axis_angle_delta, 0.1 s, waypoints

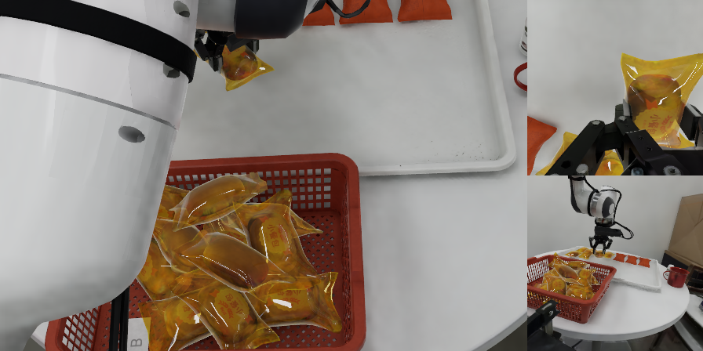R 725 89 81, 11 14 -98, -67 74 3, 48. Camera -97 -209 855, 61 21 -76, 19 -97 -12

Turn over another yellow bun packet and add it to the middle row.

position: 4.1 4.1 -0.2; rotation: 0.01 -0.06 -1.00 28.6; gripper: 0.9
